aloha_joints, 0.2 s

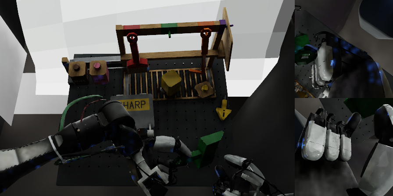R joints -51 -17 28 -116 33 -113, 294 -190 140, 92 -2 -40, 35 -40 85, 25, tips 52 105 74, 54 54 78, 28 80 14, 41 79 -2, 54 79 -14. L joints 7 -82 64 -18 78 -88, 318 -96 134, 43 -81 -39, -45 19 -87, 18, tips 39 -95 72, 39 -51 74, 23 -73 15, 37 -72 0, 53 -72 -12. Camera 147 -12 851, 43 0 -90, -4 -100 -2
[0.126, -1.439, 1.114, -0.313, 1.353, -1.532, 0.18, 0.039, -0.095, 0.072, 0.039, -0.051, 0.074, 0.023, -0.073, 0.015, 0.037, -0.072, 0.000, 0.053, -0.072, -0.012, -0.894, -0.290, 0.488, -2.032, 0.582, -1.975, 0.26, 0.052, 0.105, 0.074, 0.054, 0.054, 0.078, 0.028, 0.080, 0.014, 0.041, 0.079, -0.002, 0.054, 0.079, -0.014]

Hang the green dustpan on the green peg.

[0.115, -1.541, 1.176, -0.266, 1.407, -1.502, 0.00, 0.039, -0.095, 0.072, 0.039, -0.050, 0.075, 0.023, -0.073, 0.015, 0.037, -0.072, 0.000, 0.053, -0.072, -0.012, -0.985, -0.215, 0.475, -1.937, 0.552, -2.175, 0.33, 0.052, 0.104, 0.074, 0.053, 0.055, 0.078, 0.028, 0.080, 0.014, 0.041, 0.079, -0.002, 0.054, 0.079, -0.014]
